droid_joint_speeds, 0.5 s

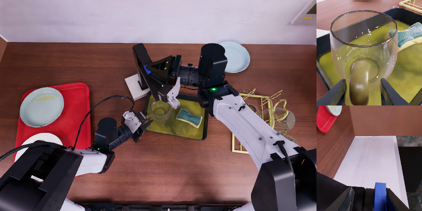R joints 15 108 75 19 -59 -101, 438 27 260, 24 96 -13, 6 12 99, 29. L joints -19 108 24 60 29 13, 340 47 65, 61 -72 -35, -77 -64 -1, 36. Camera 149 -1 707, 36 1 -93, 2 -100 0

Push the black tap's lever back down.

[0.00, 0.05, -0.12, 0.27, -0.01, 0.02, 0.71, 0.00, 0.00, 0.00, 0.01, 0.00, 0.00, 0.62]
